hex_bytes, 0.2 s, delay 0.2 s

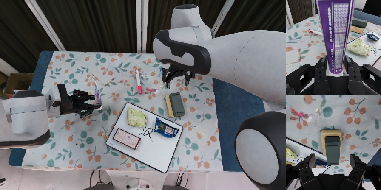R 160 718 349, 7 93 -37, 99 -1 16, 72. L -197 750 279, 81 50 30, 42 -14 -90, 35. Camera 853, 1 92 38, 100 -1 0

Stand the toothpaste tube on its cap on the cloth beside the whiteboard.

80080080080080080028672681F7F37968DD8DCFF1
